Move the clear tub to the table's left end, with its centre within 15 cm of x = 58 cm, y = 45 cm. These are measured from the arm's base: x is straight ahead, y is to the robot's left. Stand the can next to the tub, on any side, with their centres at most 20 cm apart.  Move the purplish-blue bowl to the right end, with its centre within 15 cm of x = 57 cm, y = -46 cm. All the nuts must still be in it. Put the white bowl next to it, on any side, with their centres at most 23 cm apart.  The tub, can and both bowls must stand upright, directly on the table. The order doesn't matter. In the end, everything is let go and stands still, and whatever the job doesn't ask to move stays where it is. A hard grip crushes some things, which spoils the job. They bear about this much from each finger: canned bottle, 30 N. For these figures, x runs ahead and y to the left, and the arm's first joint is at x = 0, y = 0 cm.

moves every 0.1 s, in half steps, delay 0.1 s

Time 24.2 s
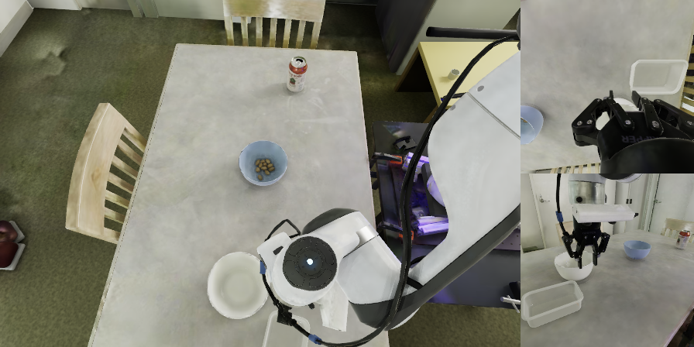C563 R516686267500600499475499403047e599551314

R482494595511488499500
R482496595511488499500
R479496595509488500500
R479498595508488498500
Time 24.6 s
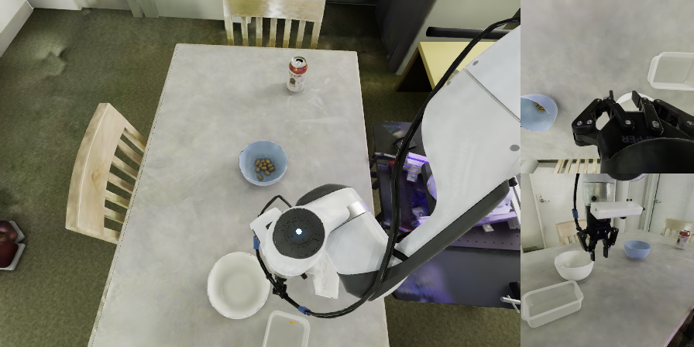C563 R514686281501600504479504402047e600549318

R479496595508488498500
R479496595511488499500
R477496595511488499500
R478498593511488499500
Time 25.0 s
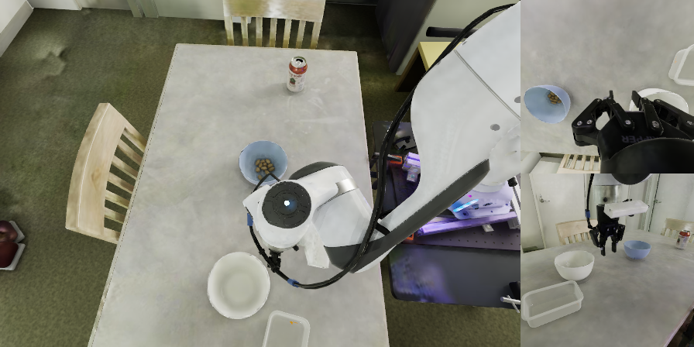C563 R511686296502600509483510402047e599549321

R478498593509488500500
R476498594509488500500
R476500594508488498500
R476500594508488498500
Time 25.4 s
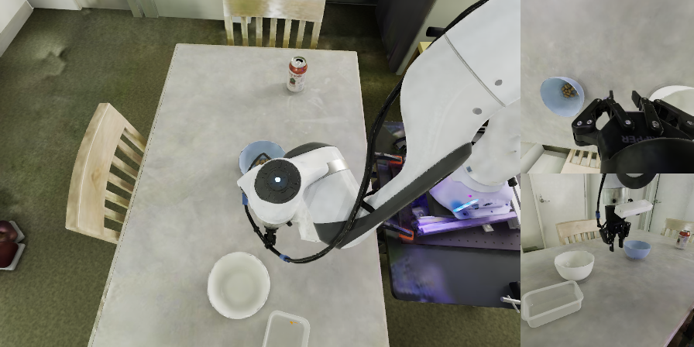C563 R508686310502599515487515402047e598549324

R475502592508488498500
R474504588508490498500
R478506564506490499500
R478510555504492500500
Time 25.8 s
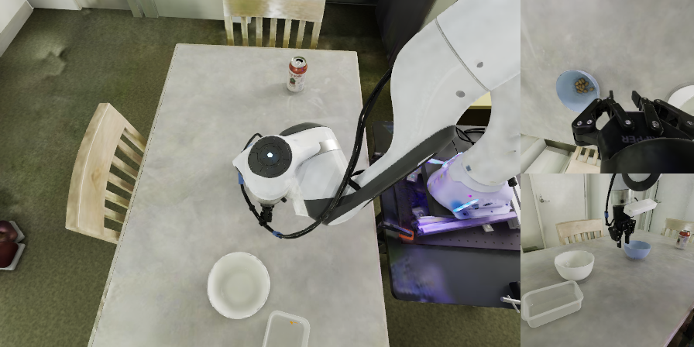C563 R506686324502598518490519402047e598549327

R478512546503492501500
R477514544503494501500
R475514541503494501500
R474518535501494502500
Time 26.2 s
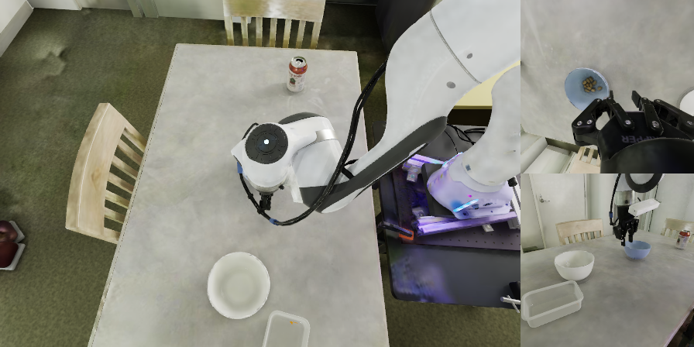C563 R506686332503598520491520402047e597549329

R474520528502494504500
R471520523500494504500
R469520519500494504500
R468522517500494504500
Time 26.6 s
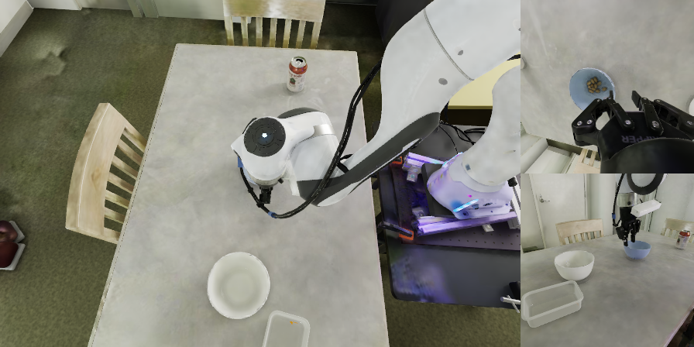C563 R506687336504598521491521403047e596549330

R468522517500494504500
R468520516500494504500
R468516511500494504500
R468512507501494506500
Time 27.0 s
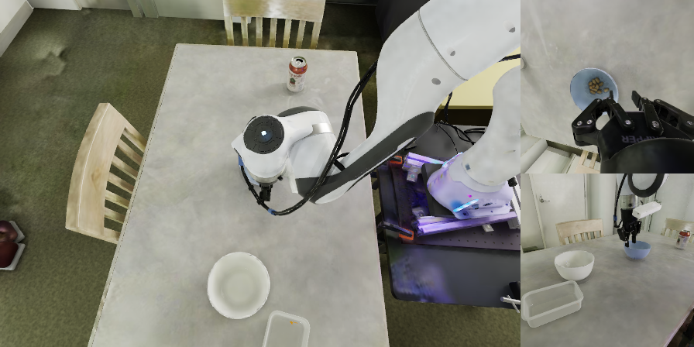C563 R506689338505598521491521403047e595550330

R466510503501494506500
R468510502501494506500
R468510502500494504500
R472510502500494504500
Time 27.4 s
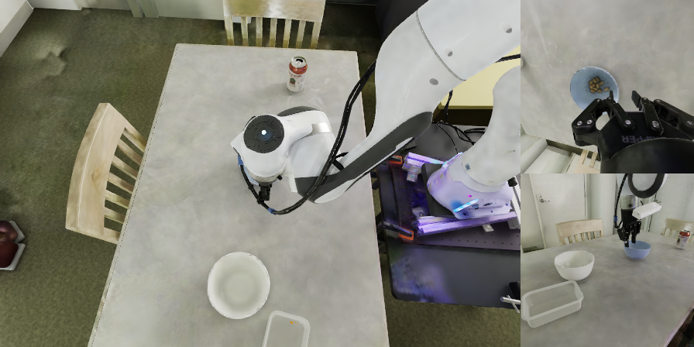C563 R505689339503598521492521403047e595550330

R480508501
R488504499
R496500495
R500498496
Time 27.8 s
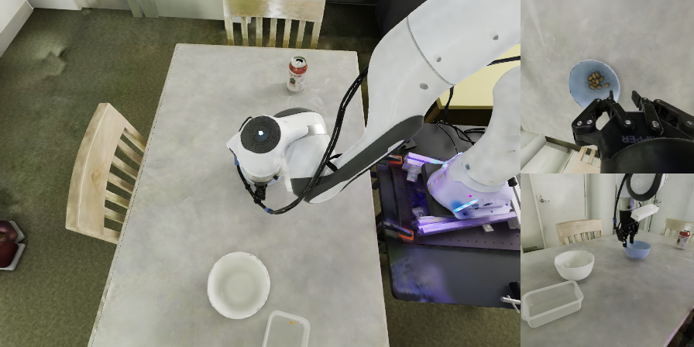C563 R502691339501598521494521402047e593552330

R503496496
R504498498
R504498500
R504498500
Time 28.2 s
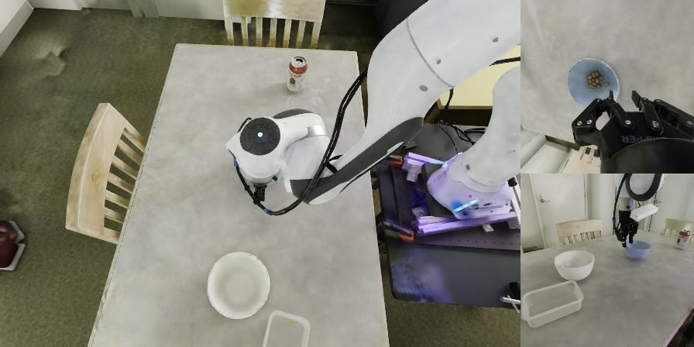C563 R502691339501598521494521402047e593552329

R505498497
R505498497
R505498497
R505498497
R505506502
R507514505
R507530510
R508546516
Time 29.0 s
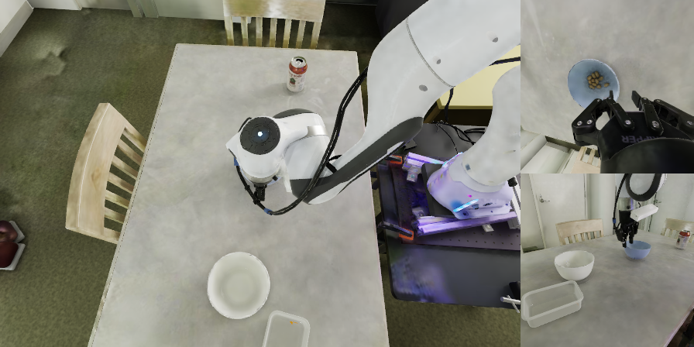C563 R502691339501598521494521402047e592552329

R505550515
R503552516
R500542513
R498536510
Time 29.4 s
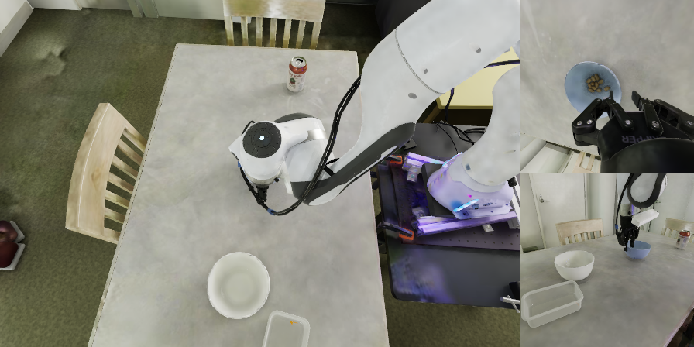C563 R503696341502598521494521402047e590554329

R497524508498500501460
R496516506498500501460
R496510506498500501460
R494508505498500501467
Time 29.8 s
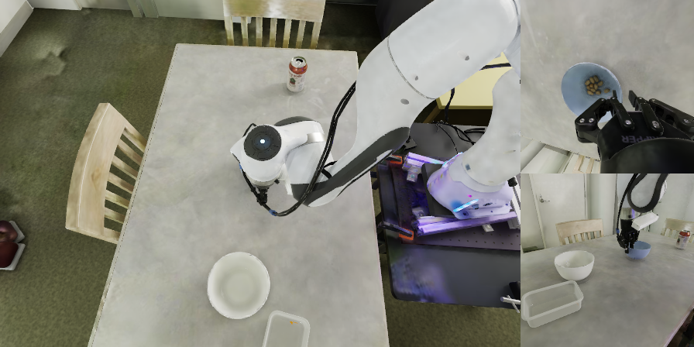C563 R504699341502598521494521402029e589556329

R494508505498500501476
R495508504500500500486
R496506502500500500495
R496504497
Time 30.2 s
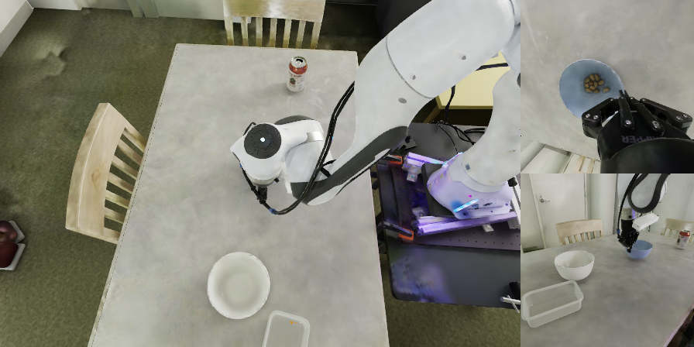C563 R503700342502598521493521402004e588556329

R496504497
R496504497
R496504497
R498504496
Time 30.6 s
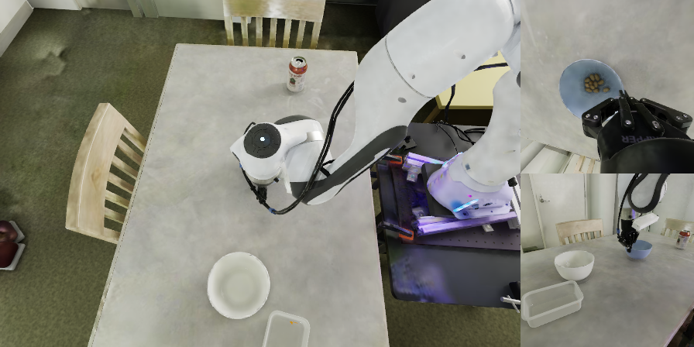C563 R503700342502598521493521402004e588556329

R499504498
hold
R502496499
R502486499
R502470499
R503452501
R502432504
R506416508
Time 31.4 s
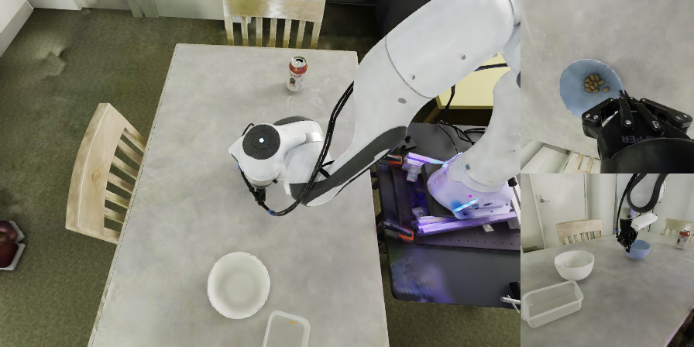C563 R502699341501598520494520402004e588556329

R512424507
R517438507
R519456507
R521468507
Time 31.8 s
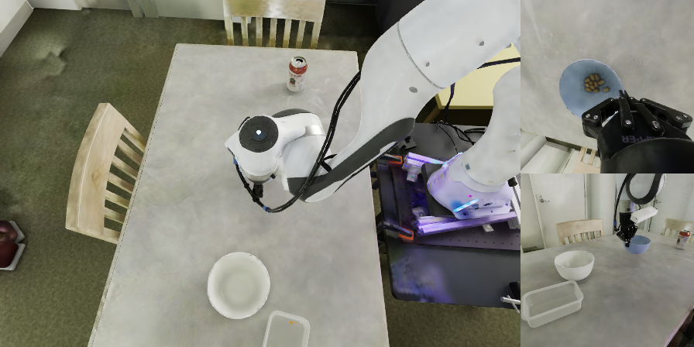C563 R500693341500598520493520402004e591553330

R523472507
R520474506
R515478504
R512486503
